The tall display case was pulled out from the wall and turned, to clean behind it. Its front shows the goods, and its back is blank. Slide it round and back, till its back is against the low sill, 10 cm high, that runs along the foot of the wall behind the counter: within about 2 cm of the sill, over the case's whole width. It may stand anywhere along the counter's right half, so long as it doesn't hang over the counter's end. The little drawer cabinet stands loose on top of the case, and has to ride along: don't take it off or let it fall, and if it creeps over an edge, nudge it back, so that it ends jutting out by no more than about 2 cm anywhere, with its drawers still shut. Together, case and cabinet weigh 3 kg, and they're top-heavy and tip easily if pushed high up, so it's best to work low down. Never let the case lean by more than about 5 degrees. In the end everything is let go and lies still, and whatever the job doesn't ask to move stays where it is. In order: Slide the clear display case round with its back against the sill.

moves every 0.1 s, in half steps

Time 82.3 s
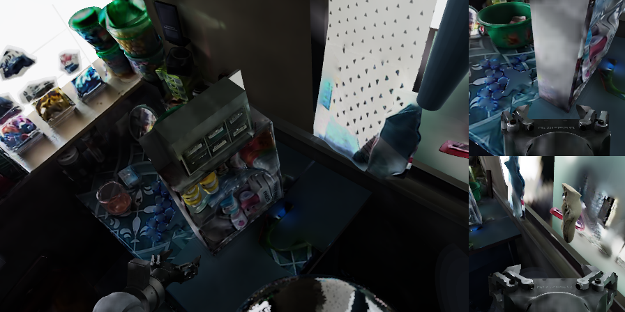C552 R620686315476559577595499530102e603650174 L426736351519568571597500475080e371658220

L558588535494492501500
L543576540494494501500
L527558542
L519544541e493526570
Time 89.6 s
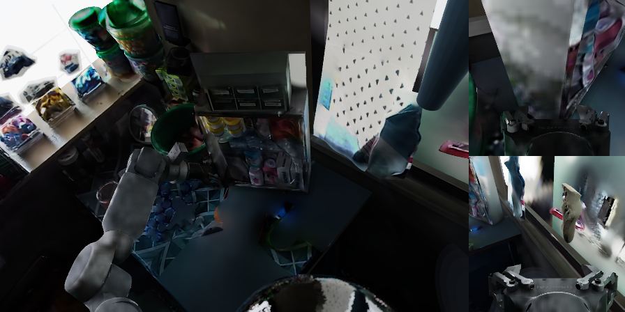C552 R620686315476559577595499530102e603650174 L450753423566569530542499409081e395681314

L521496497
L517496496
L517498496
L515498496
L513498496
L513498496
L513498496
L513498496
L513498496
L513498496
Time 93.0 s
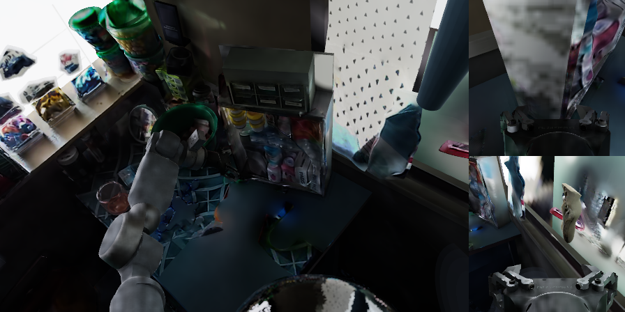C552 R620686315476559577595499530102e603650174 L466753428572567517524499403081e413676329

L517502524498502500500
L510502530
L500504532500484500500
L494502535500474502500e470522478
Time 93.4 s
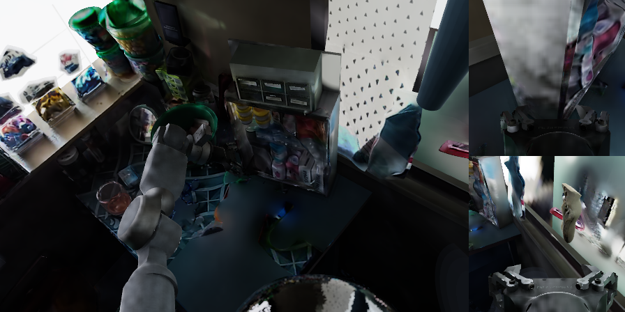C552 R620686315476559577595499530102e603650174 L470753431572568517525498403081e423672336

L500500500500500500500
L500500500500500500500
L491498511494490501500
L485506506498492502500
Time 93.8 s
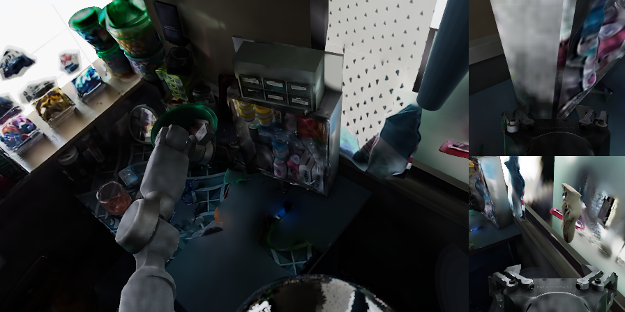C552 R620686315476559577595499530102e603650174 L471753432572567518527496404080e421673334

L483504504
L483504504
L483504504
L483504504
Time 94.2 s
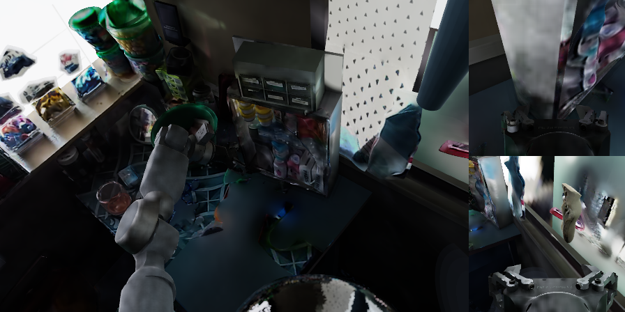C552 R620686315476559577595499530102e603650174 L471753432572567518528497404080e421673334

L488504502
L492502501
L496502500
hold
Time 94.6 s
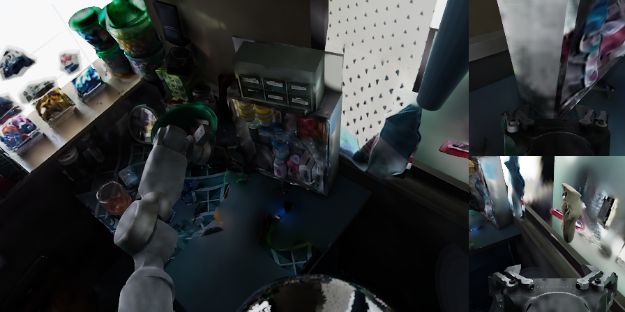C552 R620686315476559577595499530102e603650174 L469754432571568519529496404080e420673334

hold
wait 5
L498500502
L498500504502498500500
L497500506502494500500
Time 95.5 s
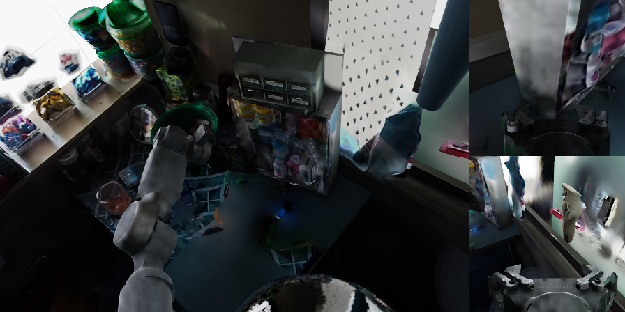C552 R620686315476559577595499530102e603650174 L469754433570568520530497405080e420674333

L499500508502492500500
L502498512502490500500
L504496517502488500500
L503496523504484499500
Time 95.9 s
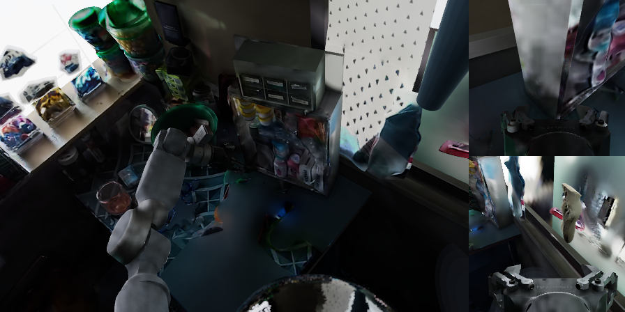C552 R620686315476559577595499530102e603650174 L468754435568569526538498408080e415677330

L505494525504482499500
L505494523504484499500
L507492525504484499500
L507492523502484498500
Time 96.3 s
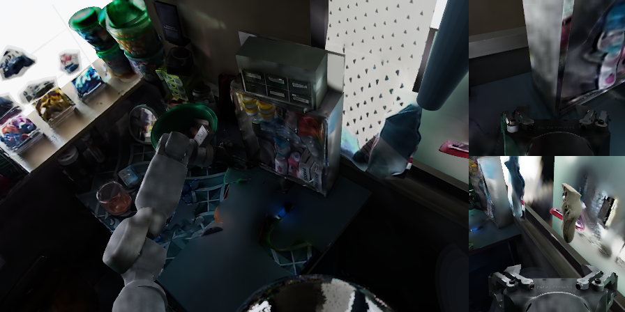C552 R620686315476559577595499530102e603650174 L467755440564568535549499413081e413680327

L509492523502484500500
L509492523502486498500
L511490524502488498500
L512492520502492498500
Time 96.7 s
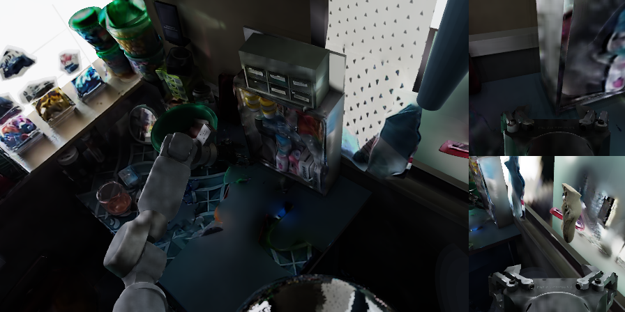C552 R620686315476559577595499530102e603650174 L467755443559569542558499418080e413682325

L516490518502494498500
L514492514
L515492512
L511492509
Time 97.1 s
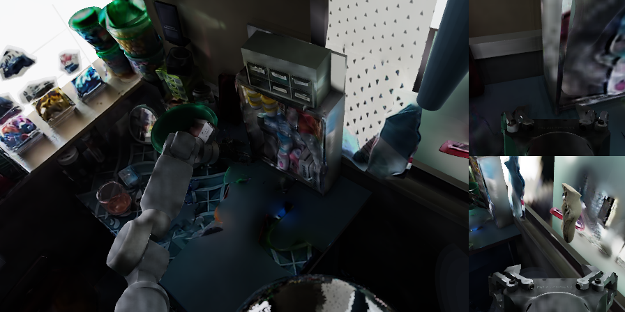C552 R620686315476559577595499530102e603650174 L468754445558569543560500420080e414682326

L509494505
L508494503
L508494503
L508494503
L508494503
L508494501
L506496501
L506496501
L504498500
L504498500
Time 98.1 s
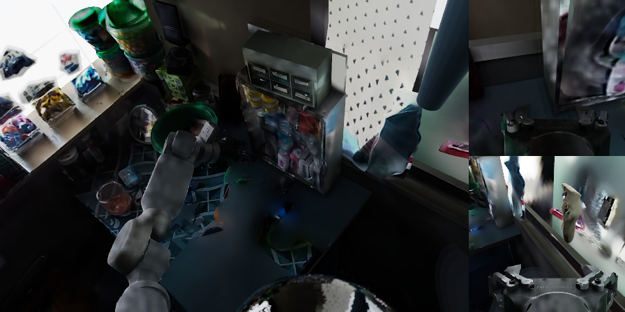C552 R620686315476559577595499530102e603650174 L469754446559568543559500420080e414682326

hold
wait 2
L493498489
L484496480
L465488453
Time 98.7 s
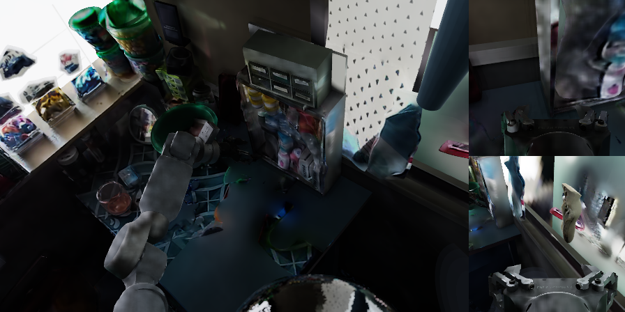C552 R620686315476559577595499530102e603650174 L469751443560567543559499419080e410683323

L450484431
L457472420
L475458422
L481468441
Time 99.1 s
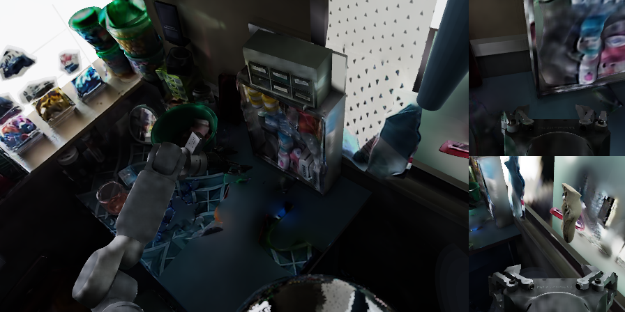C552 R620686315476559577595499530102e603650174 L462744430560567544560499420080e396685311

L483484460
L487500478
L485508490
L486510498
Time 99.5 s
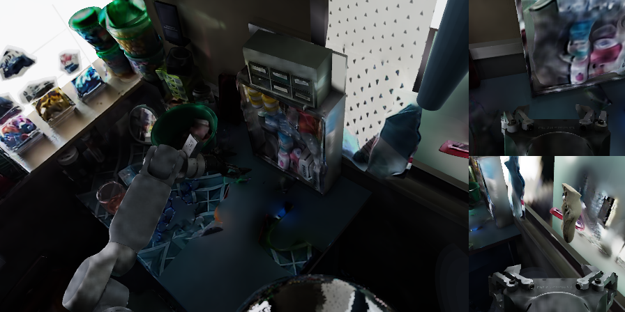C552 R620686315476559577595499530102e603650174 L462742426560567543559500419080e392685307

L484512498
L488510499
L490508499
L494506499
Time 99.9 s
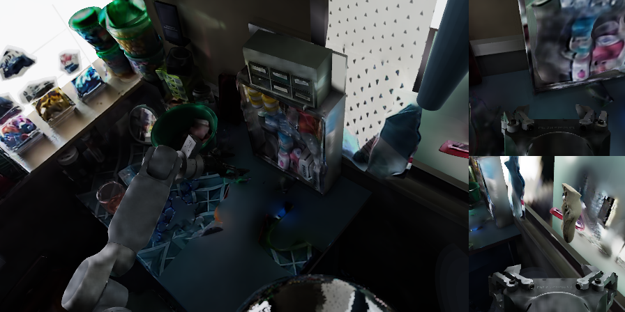C552 R620686315476559577595499530102e603650174 L461743426559568544559500420080e392685307

L496504498
hold
hold
hold
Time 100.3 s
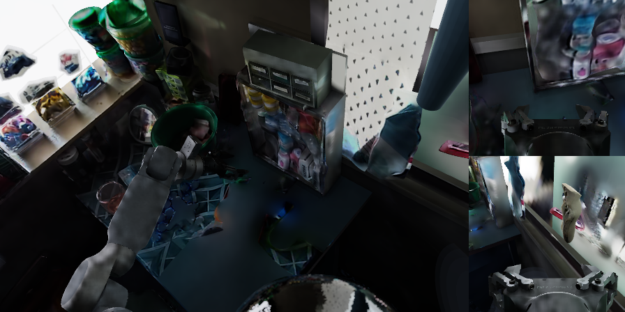C552 R620686315476559577595499530102e603650174 L460744426559568543560500420080e392685307

hold
hold
hold
hold
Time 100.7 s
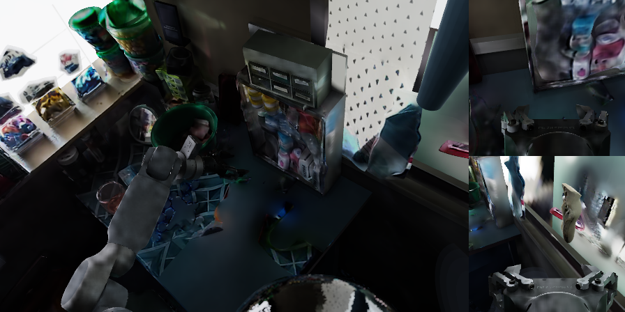C552 R620686315476559577595499530102e603650174 L460743426559568543559500420080e392685307

hold
hold
hold
hold
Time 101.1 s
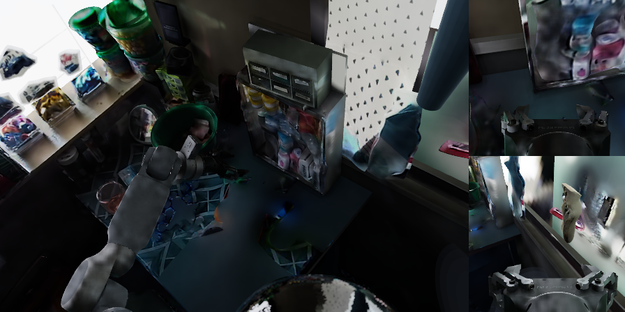C552 R620686315476559577595499530102e603650174 L460743426559568543559500420080e392685307

hold
hold
hold
hold
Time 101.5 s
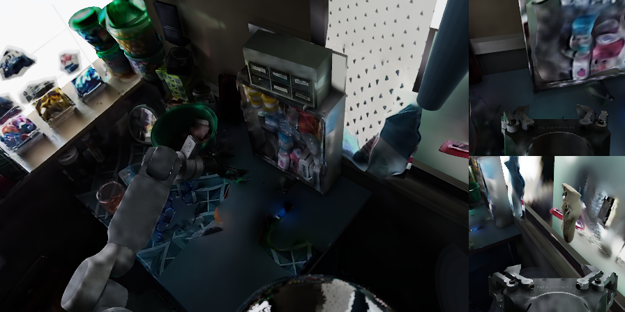C552 R620686315476559577595499530102e603650174 L460743426559568543559500420080e392685307

done
